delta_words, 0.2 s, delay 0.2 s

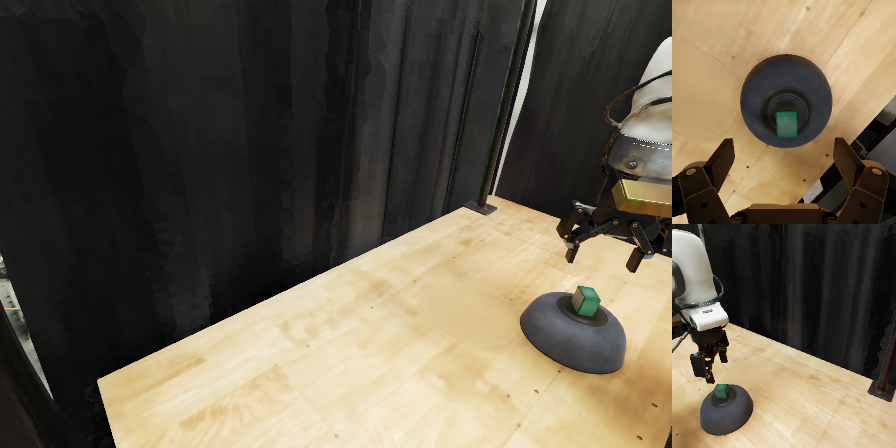R 449 330 486, 1 100 1, 96 -1 -27, 88. Camera 490, 2 48 88, 100 -4 0

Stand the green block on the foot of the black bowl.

R right 3 up 37 near 4 cw 1 tipleft 1 close 1
